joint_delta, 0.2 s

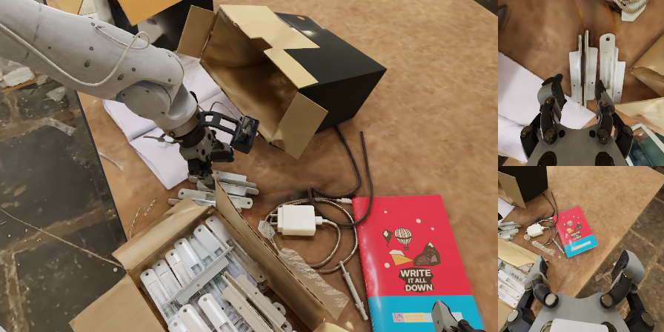R joints -78 -50 111 -126 -38 -4 78, 458 -338 260, 79 22 -57, 29 -96 2, 121. L joints -19 -70 55 -69 -11 -25 -19, 525 149 37, 17 -33 -93, -89 -45 0, 56. Camera 196 -203 714, 46 37 -81, 63 -78 0

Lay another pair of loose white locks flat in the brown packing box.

L511493499511501500503499
